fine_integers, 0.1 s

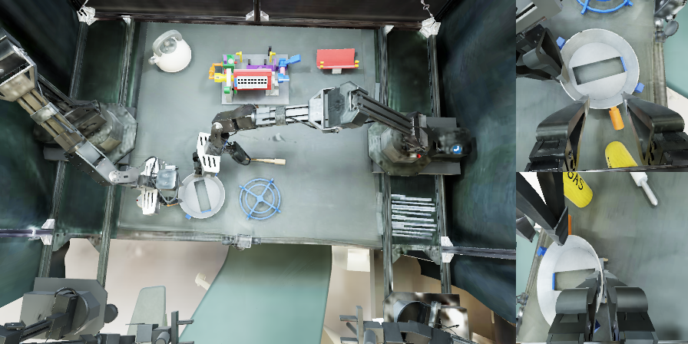R -119 163 35, -51 38 -77, 86 23 -46, 1. L -184 201 78, -6 -58 -81, -99 -5 10, 39. Camera -291 -28 1016, 18 0 -98, 4 -100 0
-11891,16350,3462,-16208,-18405,667,100,-18436,20085,7849,19144,-17577,5052,3917

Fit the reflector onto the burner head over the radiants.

-11649,14085,4245,-16489,-18428,931,0,-17885,20050,7817,19215,-17468,5936,3946
